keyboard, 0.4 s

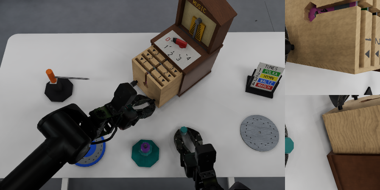R 135 843 273, -17 45 88, 98 1 19, 23. L 22 812 364, 62 58 52, 64 0 -77, 18. Camera 858, -1 90 44, 100 1 0

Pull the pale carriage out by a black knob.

R> x23 L> a12 s10 x18
